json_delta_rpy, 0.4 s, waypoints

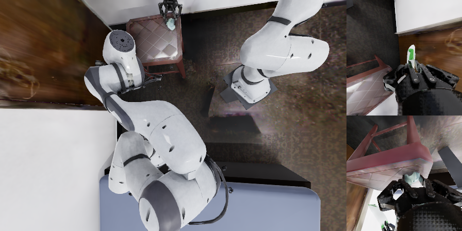R 545 -198 93, -43 47 -77, -73 -68 -1, 53. L 419 226 309, 38 51 -77, 47 61 64, 18. Camera 3 3 945, 7 14 -99, -57 -80 -16

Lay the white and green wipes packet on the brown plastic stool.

{"right": {"position": {"x": -0.2, "y": -1.0, "z": -1.3}, "rotation": {"roll": -0.5, "pitch": 0.3, "yaw": 0.0}, "grip": 0.89}, "left": {"position": {"x": 27.3, "y": -79.5, "z": -9.8}, "rotation": {"roll": 1.5, "pitch": -2.1, "yaw": -15.4}, "grip": 0.00}}
